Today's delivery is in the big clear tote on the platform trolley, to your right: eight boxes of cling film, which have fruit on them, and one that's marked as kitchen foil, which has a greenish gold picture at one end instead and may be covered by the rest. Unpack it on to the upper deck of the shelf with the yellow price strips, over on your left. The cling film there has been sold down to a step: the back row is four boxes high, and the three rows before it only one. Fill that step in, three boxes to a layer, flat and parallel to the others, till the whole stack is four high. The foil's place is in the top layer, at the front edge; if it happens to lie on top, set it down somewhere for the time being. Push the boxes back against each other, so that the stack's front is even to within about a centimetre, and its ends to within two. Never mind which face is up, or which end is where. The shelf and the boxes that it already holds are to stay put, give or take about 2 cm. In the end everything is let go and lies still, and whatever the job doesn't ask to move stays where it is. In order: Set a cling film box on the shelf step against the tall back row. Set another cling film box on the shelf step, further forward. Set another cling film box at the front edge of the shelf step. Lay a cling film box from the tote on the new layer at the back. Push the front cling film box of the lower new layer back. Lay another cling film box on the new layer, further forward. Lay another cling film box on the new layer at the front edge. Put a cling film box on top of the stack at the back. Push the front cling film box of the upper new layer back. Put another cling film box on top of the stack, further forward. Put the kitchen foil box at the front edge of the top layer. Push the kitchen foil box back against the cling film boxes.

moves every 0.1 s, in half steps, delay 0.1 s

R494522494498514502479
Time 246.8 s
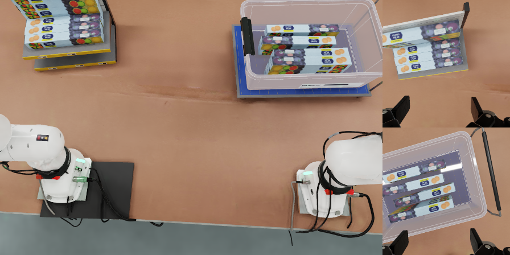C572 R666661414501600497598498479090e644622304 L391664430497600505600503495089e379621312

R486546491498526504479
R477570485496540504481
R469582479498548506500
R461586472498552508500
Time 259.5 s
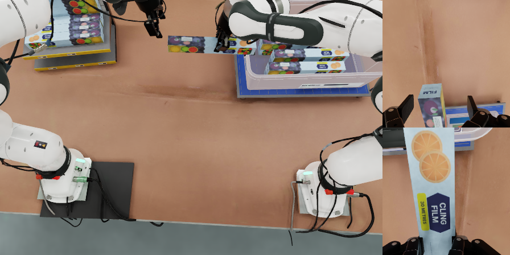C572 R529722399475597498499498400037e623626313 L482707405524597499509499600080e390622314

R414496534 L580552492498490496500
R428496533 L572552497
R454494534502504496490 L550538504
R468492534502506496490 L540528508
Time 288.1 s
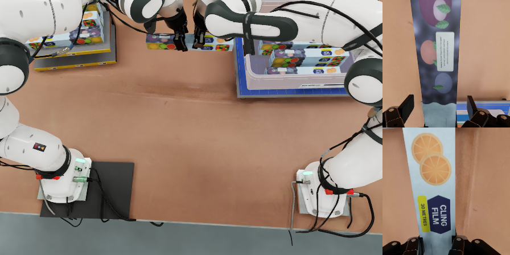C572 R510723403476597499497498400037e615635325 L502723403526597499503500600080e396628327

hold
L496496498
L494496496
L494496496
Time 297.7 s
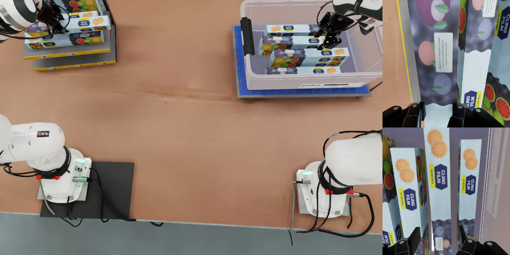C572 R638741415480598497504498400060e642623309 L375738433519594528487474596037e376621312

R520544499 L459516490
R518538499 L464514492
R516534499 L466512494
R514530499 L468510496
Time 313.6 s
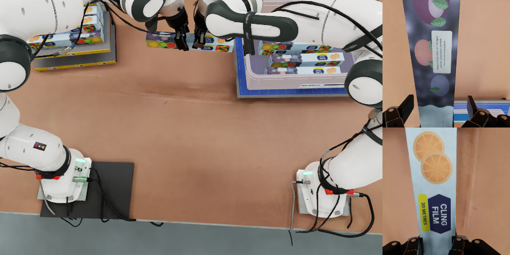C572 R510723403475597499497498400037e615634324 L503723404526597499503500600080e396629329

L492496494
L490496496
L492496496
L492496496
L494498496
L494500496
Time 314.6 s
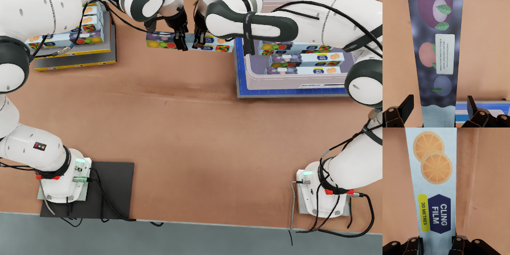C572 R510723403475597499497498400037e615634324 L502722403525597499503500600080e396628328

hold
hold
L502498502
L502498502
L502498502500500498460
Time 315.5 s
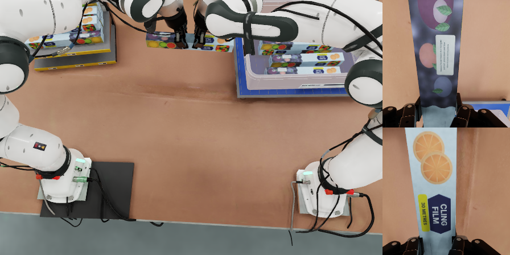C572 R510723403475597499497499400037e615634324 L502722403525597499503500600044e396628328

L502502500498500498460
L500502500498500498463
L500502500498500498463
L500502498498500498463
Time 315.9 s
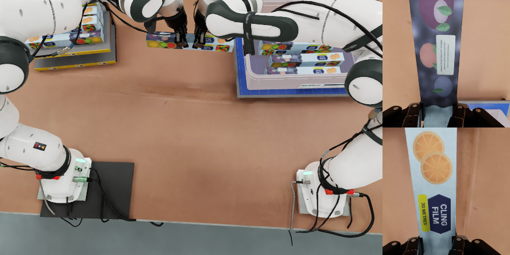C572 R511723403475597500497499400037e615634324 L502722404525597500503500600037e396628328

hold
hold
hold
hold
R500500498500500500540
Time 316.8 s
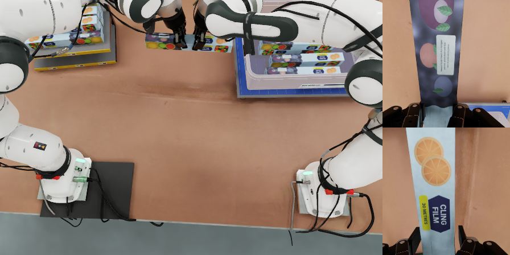C572 R510722403475597499497499400065e615634324 L501724403526597499502501600037e396628328

R502500500500500500507 L512490499
L510490502
L508490502
L506492504
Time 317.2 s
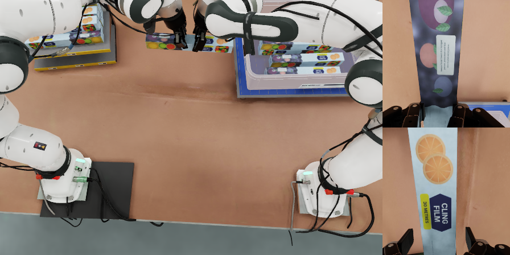C572 R510722403475597499497499400078e615634324 L501724403526597499502501600037e396628328

L502496502
hold
hold
hold
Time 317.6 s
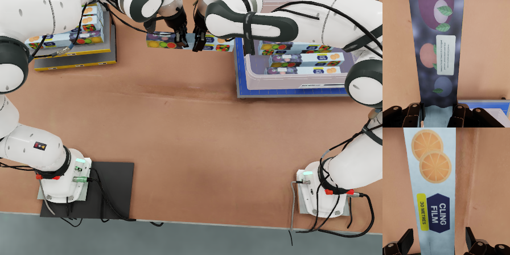C572 R510722403475597500497499400078e615634323 L502722404527596499503500600037e396628328

R524482499 L476506505502500502490
R544464498 L450508510
R570454499500500500486 L423510516506496502490
R590452498498498498486 L399512521508494502490
R600454495498498498487 L385510520510492502490
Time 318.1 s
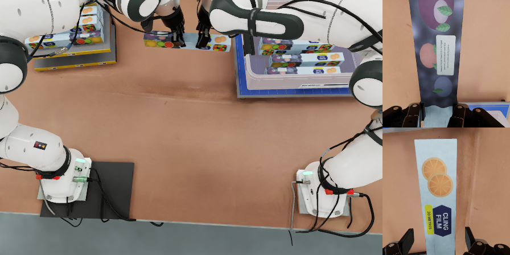C572 R515718405474597500496499400070e617632321 L498723405526596499503500600037e395627327

R604474501 L381508516510492502490
R602494505 L383508514512492501490
R603510509 L385508514512494501490
R574514504 L410506506510494502490
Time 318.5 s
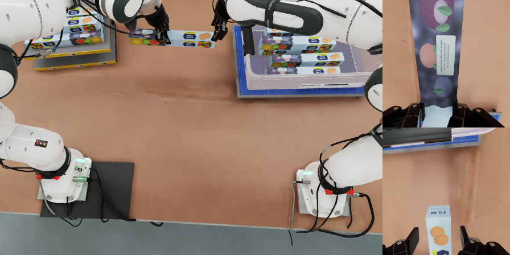C572 R530713407475597501497500400064e623628315 L483725409526596503501497600037e391624321

R572516507 L412508506508494502490
R572514509498498500500 L410508508510494502490
R583514512 L402510513510494502490
R566508509 L416508510508494502490
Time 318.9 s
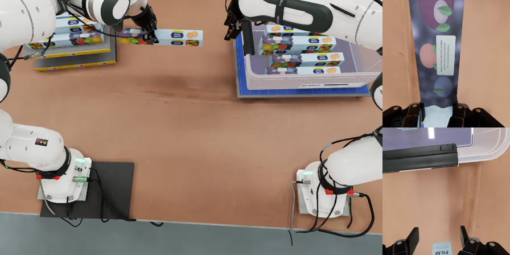C572 R541715409476597500497499400064e626626313 L472726411526596507499493600037e389622315

R571508511500498500500 L412508510508494502490
R575508510 L410506510510494500490
R583510512 L400508513510494500490
R566508507 L416506508508494500490
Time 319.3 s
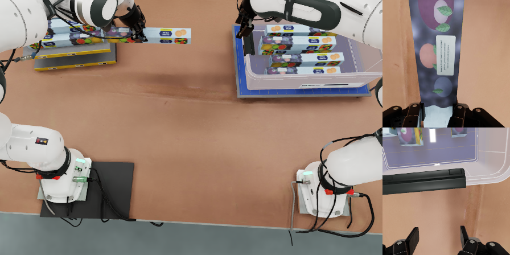C572 R553717413477597500497499400064e628625311 L460727414526596510497490599037e387621311

R570508509 L412506506508494502490
R573508511498496502500 L412506508510494502490
R581510514 L404506511510494502490
R564508509 L420506506508496502490
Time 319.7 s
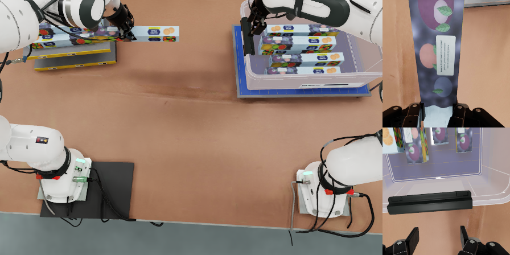C572 R564718416478597500497500400064e630624310 L449729417525596513495487599037e385621308

R566508509 L416506506508496502490
R570508509498498500500 L414506508510494500490
R581508510 L404506511510494500490
R564506507 L420506506508494500490
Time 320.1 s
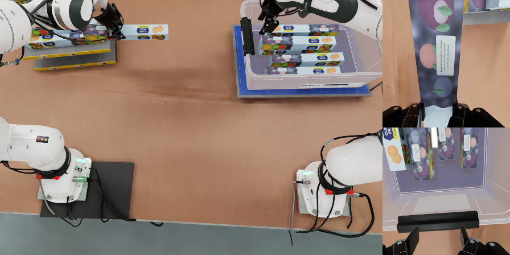C572 R576720419478598500498499400064e632624310 L438730420525595517494484599037e384620305

R566508507 L416506504508494502490
R568508509 L414506504508494502490
R579510512498496502500 L404508507510494502490
R562506507 L422506502508496502490
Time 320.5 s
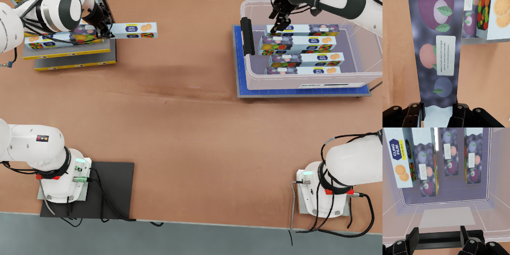C572 R587721423479598500498500400064e634624310 L426731422524595520492481598037e383620304

R564508509 L418508502508496500490
R567510511 L416508502508496500490
R577512514 L406508502510494500490
R559512511 L422506500508494502490
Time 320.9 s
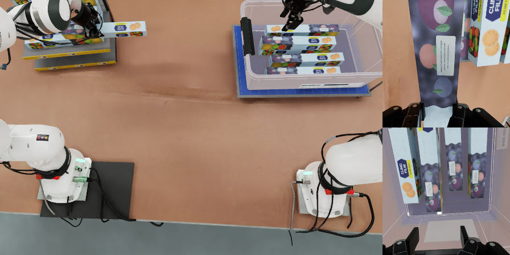C572 R598722425480598500498500400064e636624311 L414733424524594523490478597037e381620303

R561518515498496502500 L420508496506496502490
R561526517 L420508496
R571534521 L408510498
R555534519 L426508496
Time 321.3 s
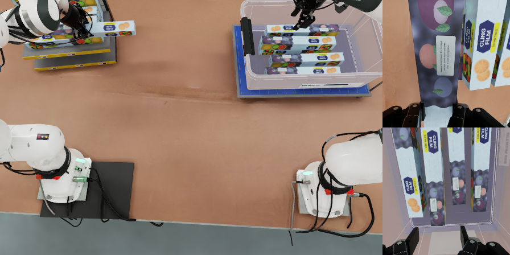C572 R608723427480598500499500400064e637624311 L404734426524594525489477597037e380620303

R555548521 L422512494
R551560524 L422516494
R557570525 L412520494
R543560526 L430518493
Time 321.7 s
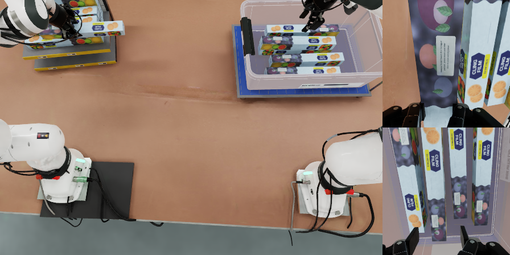C572 R620728428480598499499499400064e639625314 L391735426523593527489475596037e378620303

R535572522 L428522493
R527580521 L426526496
R523586517 L422528496
R515572515 L438526497
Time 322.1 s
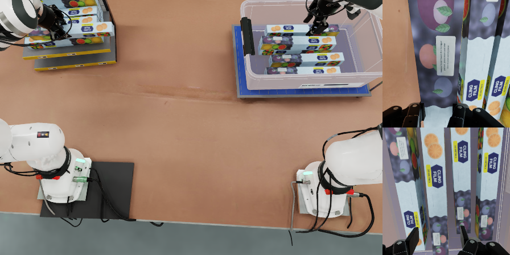C572 R627736430480598499499498400064e641627318 L379737426523593528489474596037e377620304

R513566515 L446526499
R509556514 L456524502
R509552514 L460522504
R509548512 L462520506
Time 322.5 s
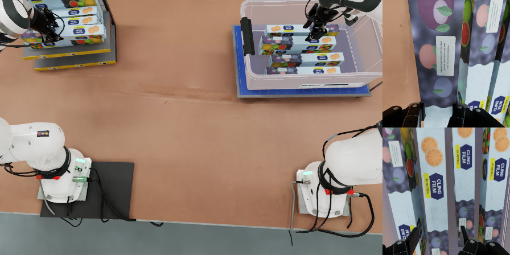C572 R629744430480598498500498400064e642628321 L372739425522593528489474596037e376620305

R507544512 L466518506
R505540512 L472518507
R503536512 L476518507
R503534512 L478518505
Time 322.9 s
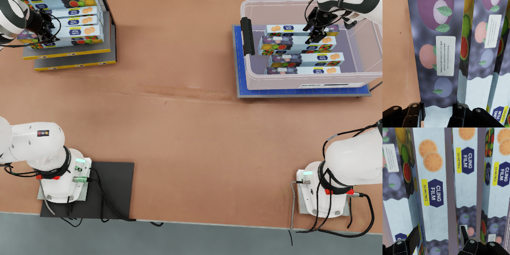C572 R631749430480598498500498400064e642629323 L367741426522593528489474596037e375620307

R503534512 L478518505
R503534512 L478518505
R501530512 L482516505
R499524512 L486512505
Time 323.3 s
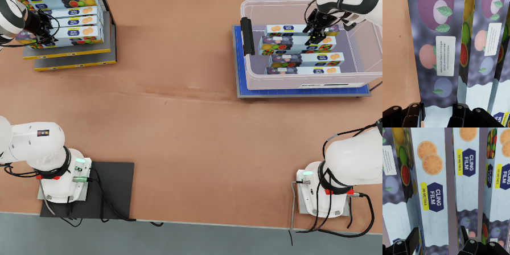C572 R632751430480598498500498400064e642630324 L365742426523593528489474596037e374620309

R499520512 L490510504
R499516512 L492510504
R499516512 L492510504
R499516512 L494510502
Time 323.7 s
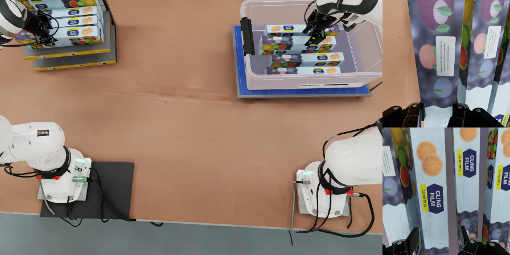C572 R632752430480598498500498400064e643630325 L364743426523593528489474596037e374621309

R498516510 L494508502
R498512508 L496506502
R498506506
R498500506
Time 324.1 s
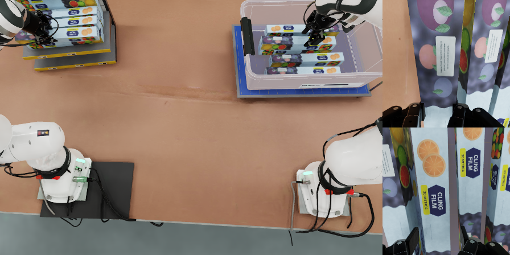C572 R632754431479598499500499400064e643631326 L363744426523594527488475596037e374621311

R498496506
R498494504
R498496502
hold
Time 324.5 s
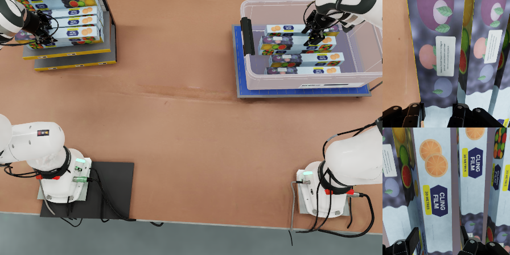C572 R632754432479598499500499400064e643631326 L363744427523594527488475596037e374621311

hold
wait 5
R498506500 L500502502500500498490
R498512502 L500506508500502496490
R498520502 L499508512
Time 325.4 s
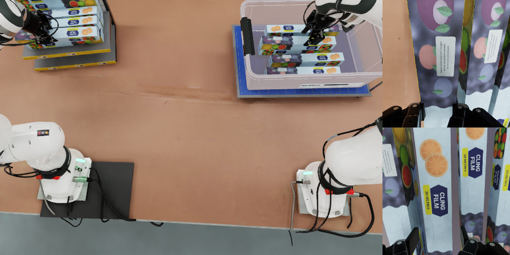C572 R632754432479598499500499400064e643631327 L363744427524593527488475596037e374621311

R498524504 L497510518
R498528506 L495512520
R498528508 L495514520
R498526510 L495516516
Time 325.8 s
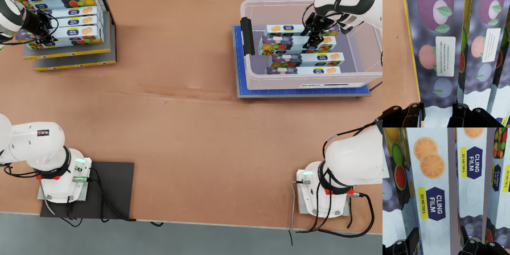C572 R631757431479598497500497400064e643632328 L363744427525593527489475596037e373621312

R498520510 L497514514
R498518510 L497514512
R498516510 L497514512
R498518510 L497514512
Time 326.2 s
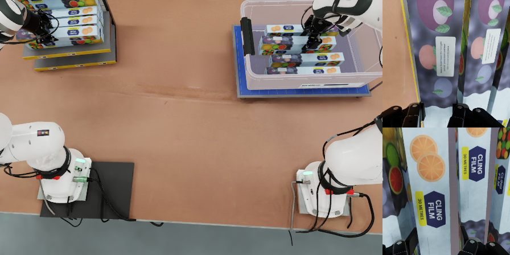C572 R632761431478598497500497400064e643633330 L363745428525593527489475596037e373621313

R498518510 L497514512
R498514508 L497512512
R496508508 L497512512
R496504508 L497510512
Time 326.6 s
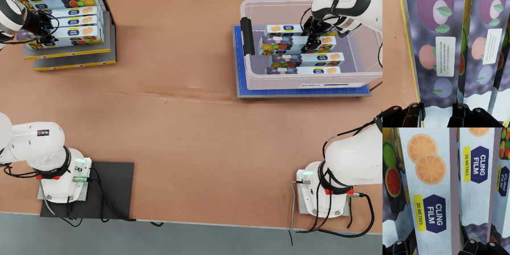C572 R632763431478598497500497400064e643634331 L363745428526593526489476596037e373621314

R496500508 L497510512
R496500508 L496510510
R496500508 L496508510
R496500506504500498460 L496506508502498500514
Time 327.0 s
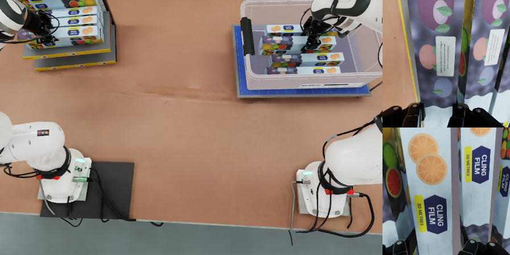C572 R632763431478598498500498400064e643634331 L363746429526593526489476596037e373622315

R498502502502500498460 L496504506502498500511
R500502498500500498460 L498502502502498500511
R502504496500500498460 L498500500500500500507
R502504496500500498463
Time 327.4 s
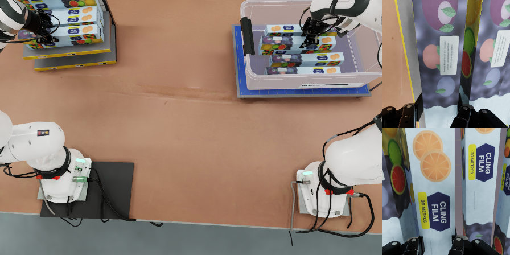C572 R631763432479598499500499400037e643634331 L363747430526593527488476596049e373622316

R502504496500500498463
R502504496500500498463 L502498496
R502504496 L502498496
R502502496 L502498496
R502502496 L502498496
R502502496 L502498496
R502502496 L502498496
R502502496 L502498496
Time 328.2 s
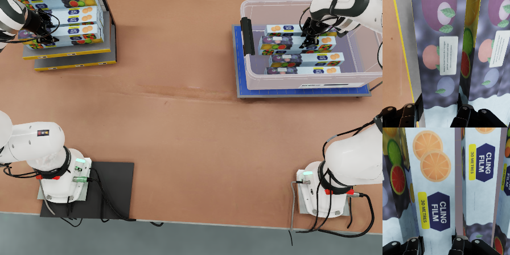C572 R631763432479598499500499400037e643634331 L363747430526593527488475596048e373622317

R502502496 L502498496
R502502496
R502502496
R502502496
R502502496
R502502496
R502502496
R502502496
R502502496
R502490496 L502490496
R502478496 L502482494
R502466496 L502472490
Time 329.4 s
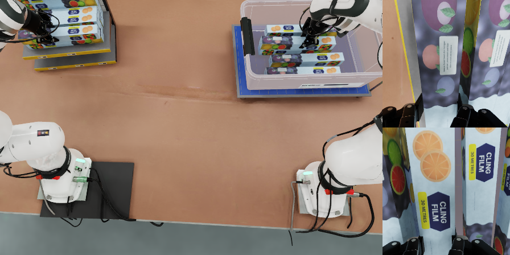C572 R631763432479598499500499400037e643634331 L363747430526593526488476596048e373622316

R502454496 L499464488
R504440496 L497456484
R506426494 L495454478
R508406494 L493464480510496506500
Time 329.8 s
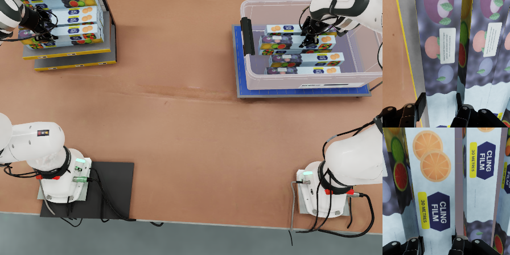C572 R630761433479598500501500400037e643633330 L364742429528592527490475596048e373621313

R510394494 L491478484522494507500
R510384494 L491492484532494508500
R510380492 L497500484540496506500
R510380492 L502516490528496507538
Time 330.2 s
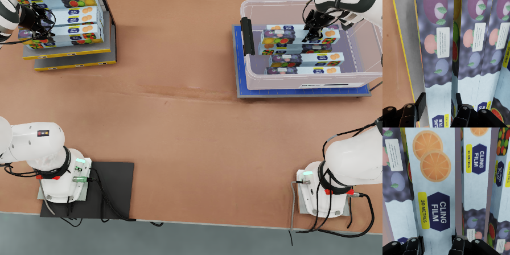C572 R630751433478598500501500400037e642631326 L363737430526589537490464593048e374620307

R510382492 L504526496516496505538
R510388492 L504532508506496504538
R512392491 L503534520504496502525
R512398491 L495534524502496504512
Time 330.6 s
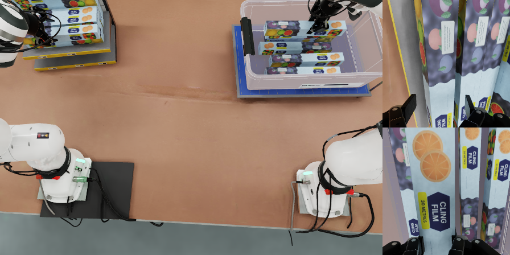C572 R630738433478598500501500400037e642628321 L366739429525585546490455589080e374620305

R512406491 L489532529
R512426491 L485526527
R512434491 L483520531
R512440491 L483516531
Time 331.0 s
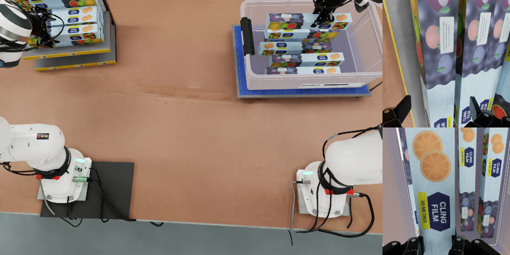C572 R630728433478598500501500400037e642626317 L366741430525585546490455589086e374620308

R512442491 L485514529
R512442491 L485516529
R512444489 L487516529
R514446489 L487516527
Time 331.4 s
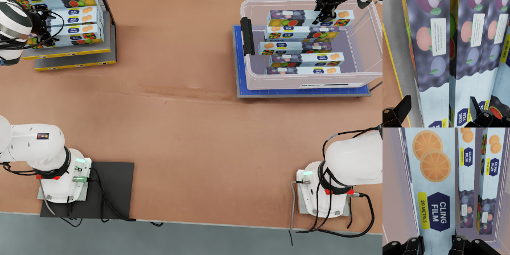C572 R630724433478598500501500400037e642626317 L366741433525585546490455589086e374621310

R514452489 L487516525
R514452489 L487516527
R511452487 L487516529
R511456487 L487518527
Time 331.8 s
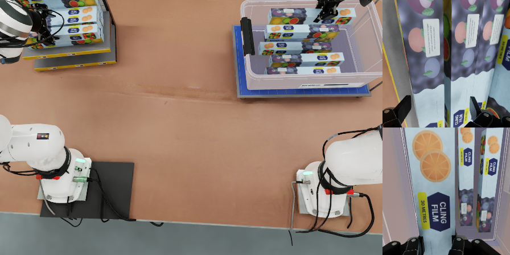C572 R630722434478598500501500400037e642626316 L365741435524585546491455589086e374621311

R511458487 L489518523
R511462487 L489518519
R511466487 L489518515
R514466489 L491516514
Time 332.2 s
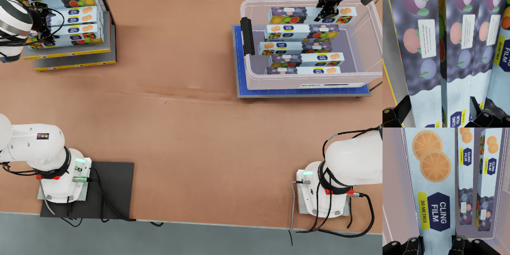C572 R630721433478598500501500400037e641626316 L365741436524585546491455589086e374621313

R514466489 L491516512
R510470492 L491514512
R506478494 L491512512
R502490496 L494508508
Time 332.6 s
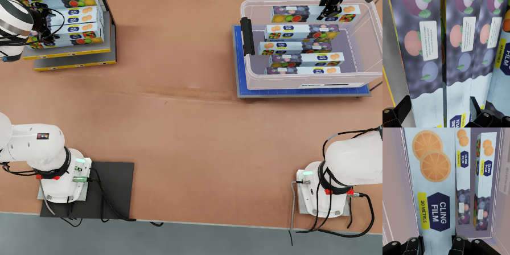C572 R631718433479598499501499400037e641625315 L365742437524585546490455589086e374621314

L498502504
R500506500
R500508500 L502494498
R500508502 L502494498
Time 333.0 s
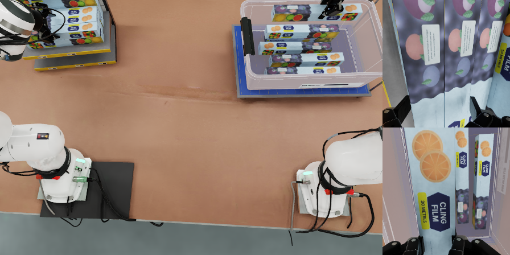C572 R631716432480598499500499400037e641625314 L364744438523586546489455589086e374622316

R500508502 L502494498
R500508502 L502494496
R500508502 L502494496
R500506504 L502494496
R500504504 L502494496
R500502506 L502494496
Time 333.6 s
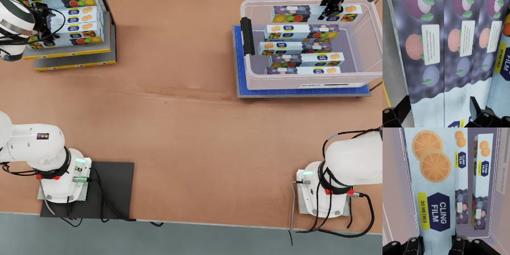C572 R631716431480598499500499400037e641625314 L364744438523586546489455589086e374622316

R500502506 L502494496
R500500506 L502496496
R500498506 L502496496
R500498506 L502498496
